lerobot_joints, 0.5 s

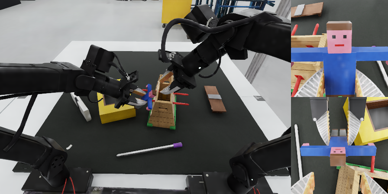R joints 40 70 72 -59 -24 -52, 189 -47 274, 15 63 -76, 97 4 22, 41. L joints -36 65 40 -13 37 41, 201 19 207, 15 -85 -50, -97 -4 -23, 25. Camera -208 -4 563, 76 3 -65, 4 -100 0
{"right_j1.pos": 39.8, "right_j2.pos": 69.5, "right_j3.pos": 71.8, "right_j4.pos": -58.7, "right_j5.pos": -23.6, "right_j6.pos": -51.5, "right_grip.pos": 45, "left_j1.pos": -35.7, "left_j2.pos": 64.7, "left_j3.pos": 40.1, "left_j4.pos": -13.4, "left_j5.pos": 37.1, "left_j6.pos": 41.3, "left_grip.pos": 28}

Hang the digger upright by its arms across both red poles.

{"right_j1.pos": 42.4, "right_j2.pos": 70.5, "right_j3.pos": 67.6, "right_j4.pos": -51.0, "right_j5.pos": -22.0, "right_j6.pos": -48.7, "right_grip.pos": 46, "left_j1.pos": -35.7, "left_j2.pos": 64.7, "left_j3.pos": 40.1, "left_j4.pos": -13.4, "left_j5.pos": 36.9, "left_j6.pos": 41.3, "left_grip.pos": 0}
